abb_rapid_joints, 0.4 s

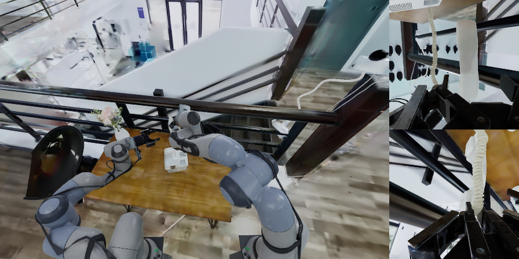R joints 43 31 -9 -94 14 169 -21, 702 160 291, 59 39 -71, -66 74 -15, 12. L joints 83 88 -77 -116 -2 151 101, 676 292 183, 47 -87 -15, 88 48 -1, 80. Camera -54 20 1126, 63 1 -77, -1 -100 -2
T_ROB_R: MoveAbsJ [42.7,30.9,-9.4,-93.9,13.7,169.3,-21.0], vmax, fine, tool0;
T_ROB_R: g_MoveTo 12.1;
T_ROB_L: MoveAbsJ [83.4,88.4,-76.9,-115.8,-1.7,151.4,100.9], vmax, fine, tool0;
T_ROB_L: g_MoveTo 79.5;

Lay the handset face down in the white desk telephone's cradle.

T_ROB_R: MoveAbsJ [42.8,31.4,-9.4,-93.4,13.7,169.6,-20.8], vmax, fine, tool0;
T_ROB_R: g_MoveTo 0.3;
T_ROB_L: g_MoveTo 79.1;
